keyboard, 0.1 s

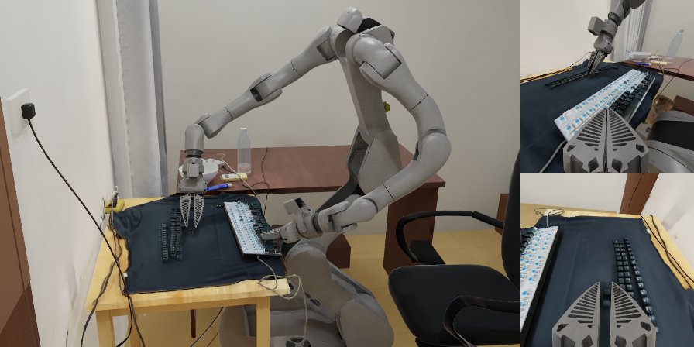R -247 832 1757, 0 82 -57, -99 -8 -11, 22. L 15 831 1658, -69 47 55, 63 0 78, 0. Camera 874, 0 34 94, 100 0 0

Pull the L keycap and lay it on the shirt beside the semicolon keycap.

R> d8 r1
